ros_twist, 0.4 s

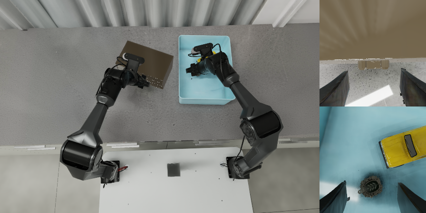R 432 -136 56, 38 6 -92, 18 -98 1, 58. L 377 153 92, 43 -19 -88, -41 -91 0, 57. Camera 4 56 824, 31 0 -95, -3 -100 -1

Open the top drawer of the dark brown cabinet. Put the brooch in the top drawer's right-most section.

right_twist: {linear: {x: 0.002, y: -0.001, z: -0.024}, angular: {x: 0.00, y: 0.00, z: 0.00}}
right_gripper: {position: 0.058}
left_twist: {linear: {x: 0.015, y: -0.007, z: -0.004}, angular: {x: 0.00, y: 0.00, z: 0.00}}
left_gripper: {position: 0.056}
